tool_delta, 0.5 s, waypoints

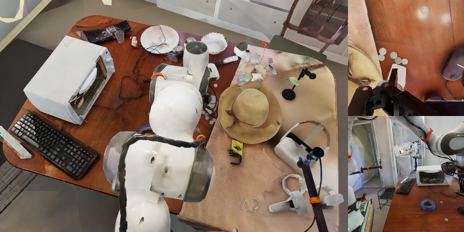R 86 943 565, 4 100 1, -86 2 52, 84. Camera 1114, 0 89 46, 100 0 0

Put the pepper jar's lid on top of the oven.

R420445527497504497499
